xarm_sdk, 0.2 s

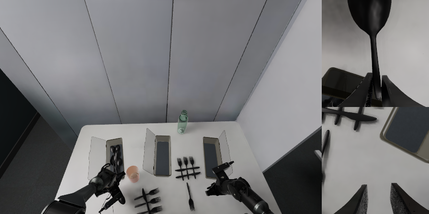R 170 -261 125, 30 5 -95, 29 -96 5, 26. L 214 279 62, 13 12 -98, -65 76 1, 7. Camera -62 36 976, 68 -4 -73, -5 -100 1
right.set_servo_cartesian([169.9, -261.5, 125.5, 177.2, -17.6, 17.8])
right.set_gripper_position(233)
left.set_servo_cartesian([214.0, 279.1, 61.9, 179.6, 10.3, -139.8])
left.set_gripper_position(68)

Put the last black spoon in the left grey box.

right.set_servo_cartesian([169.9, -261.6, 125.5, 177.1, -17.7, 17.9])
right.set_gripper_position(243)
left.set_servo_cartesian([217.9, 275.1, 76.1, 180.0, 10.1, -139.7])
left.set_gripper_position(0)
